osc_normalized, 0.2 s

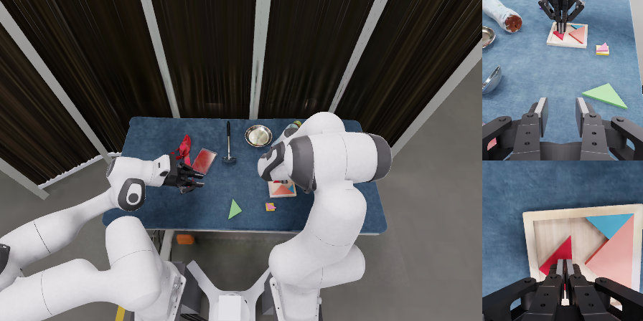R 426 -225 29, 0 0 -100, -100 -1 0, 1. L 349 123 146, 17 -80 -57, -98 -21 0, 28. Camera -169 -37 1127, 53 -1 -85, 1 -100 1

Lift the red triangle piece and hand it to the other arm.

[-0.003, -0.005, 0.042, -0.001, 0.000, -0.005, 0.36, 0.000, 0.000, 0.000, 0.000, 0.000, 0.000, 0.34]
